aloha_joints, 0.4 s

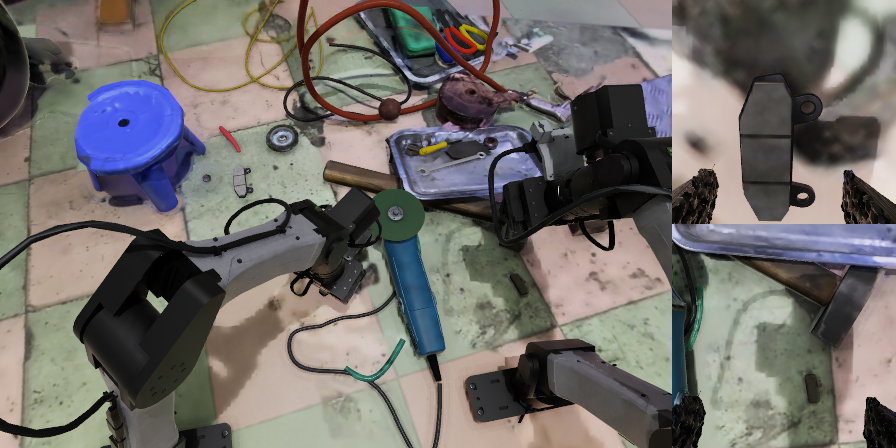R joints -6 62 65 -71 -2 -6, 228 -304 208, 36 1 -93, 0 -100 -1, 79. L joints -52 113 73 -43 -1 -9, 238 -6 20, 9 -8 -99, -68 -74 0, 64. Camera -39 31 772, 46 -8 -88, -17 -98 -1
[-0.906, 1.975, 1.275, -0.744, -0.022, -0.165, 0.68, -0.102, 1.090, 1.128, -1.237, -0.041, -0.100, 0.84]

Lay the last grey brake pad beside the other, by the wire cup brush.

[-0.904, 2.023, 1.316, -0.764, -0.024, -0.163, 0.69, -0.102, 1.090, 1.128, -1.237, -0.041, -0.100, 0.85]
